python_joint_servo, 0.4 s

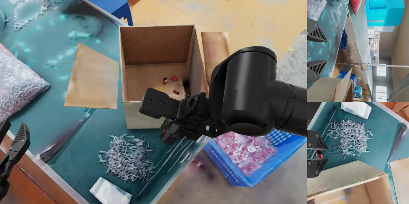R joints -95 -42 84 -117 -94 75 -1, 402 -46 170, 13 30 -95, 97 -24 6, 18. L joints 50 22 37 -149 42 18 -8, 385 327 238, 98 -16 -15, -16 -99 2, 40. Camera 164 -3 863, 43 -1 -90, 1 -100 2
right.servo_j([-1.658, -0.736, 1.458, -2.039, -1.647, 1.312, -0.025])
right.gripper.move(0.018)
left.servo_j([0.873, 0.387, 0.647, -2.594, 0.731, 0.309, -0.140])
left.gripper.move(0.040)

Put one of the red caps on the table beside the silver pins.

right.servo_j([-1.465, -0.741, 1.614, -2.045, -1.464, 1.144, -0.119])
right.gripper.move(0.005)
